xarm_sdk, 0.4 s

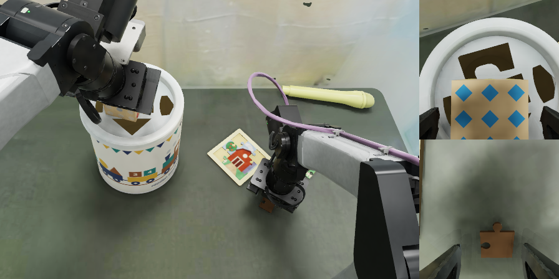R 255 -214 25, 0 0 -100, -53 -85 0, 49. L 357 78 260, 47 -12 -87, -26 -97 0, 83. Camera -3 -3 713, 50 -11 -86, -5 -99 10
right.set_servo_cartesian([255.2, -213.8, 25.2, 180.0, -0.1, -32.1])
right.set_gripper_position(468)
left.set_servo_cartesian([356.9, 77.5, 260.1, -179.8, -29.0, -15.1])
left.set_gripper_position(788)

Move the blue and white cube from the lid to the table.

right.set_servo_cartesian([254.1, -215.5, 10.7, 180.2, -0.2, -32.1])
right.set_gripper_position(459)
left.set_servo_cartesian([359.7, 77.6, 247.9, -179.8, -30.0, -15.6])
left.set_gripper_position(776)
